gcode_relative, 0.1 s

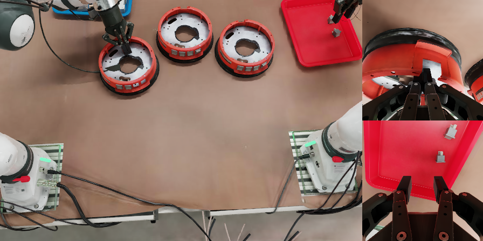R 461 -634 147, -9 -4 -99, 36 -93 1, 38. L 435 181 48, -44 -23 -87, 49 -87 -2, 0. Camera -249 8 1085, 34 -2 -94, -7 -100 0

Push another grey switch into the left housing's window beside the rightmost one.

T1 G91 G1 X0.1 Y-8.5 Z-7.8 A-0.1 B0.1 C0.3 S37.6
T2 G91 G1 X0.0 Y0.0 Z0.0 A0.0 B0.0 C0.0 S0.1
